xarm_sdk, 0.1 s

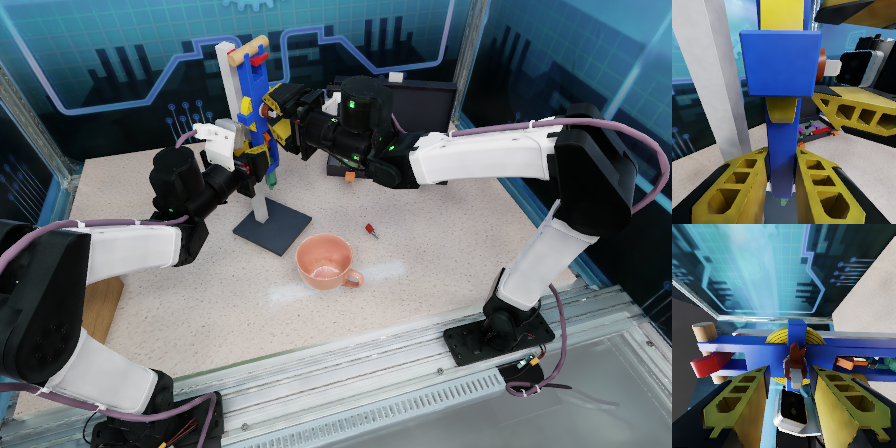R 357 28 337, 73 68 3, 5 -2 -100, 42. L 365 63 259, 70 -71 1, -71 -70 0, 22. Camera -225 73 694, 64 -17 -75, -26 -96 0
right.set_servo_cartesian([357.0, 28.4, 336.5, -88.5, -2.6, -47.2])
right.set_gripper_position(381)
left.set_servo_cartesian([364.6, 63.0, 258.6, 6.7, -89.2, 128.1])
left.set_gripper_position(201)

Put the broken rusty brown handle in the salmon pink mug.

right.set_servo_cartesian([356.5, 27.5, 332.7, -89.4, -2.8, -47.2])
right.set_gripper_position(385)
left.set_gripper_position(0)
